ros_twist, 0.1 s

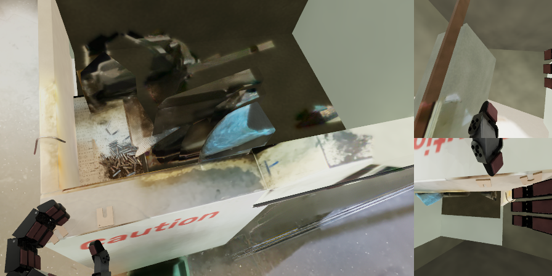R 459 17 18, 60 16 -79, 72 32 61, 73, tips -27 90 163, -11 164 189, -16 188 165, -15 209 138. L 355 488 87, 79 1 -61, -61 -2 -79, 122, tips -34 -91 164, 69 -223 214, 64 -250 188, 61 -267 155. Camera 289 -115 700, 44 -25 -86, -26 -95 14

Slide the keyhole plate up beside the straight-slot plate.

right_twist: {linear: {x: 0.001, y: 0.007, z: -0.008}, angular: {x: 0.00, y: 0.00, z: 0.00}}
right_gripper: {position: 0.072}
right_thumb: {thumb_x: 0.000, thumb_y: 0.000, thumb_z: 0.000}
right_index: {index_x: 0.000, index_y: 0.000, index_z: 0.000}
right_middle: {middle_x: 0.000, middle_y: 0.000, middle_z: 0.000}
right_ring: {ring_x: 0.000, ring_y: 0.000, ring_z: 0.000}
left_twist: {linear: {x: 0.000, y: 0.000, z: 0.000}, angular: {x: 0.00, y: 0.00, z: 0.00}}
left_gripper: {position: 0.122}
left_thumb: {thumb_x: 0.000, thumb_y: 0.000, thumb_z: 0.000}
left_index: {index_x: 0.000, index_y: 0.000, index_z: 0.000}
left_middle: {middle_x: 0.000, middle_y: 0.000, middle_z: 0.000}
left_ring: {ring_x: 0.000, ring_y: 0.000, ring_z: 0.000}
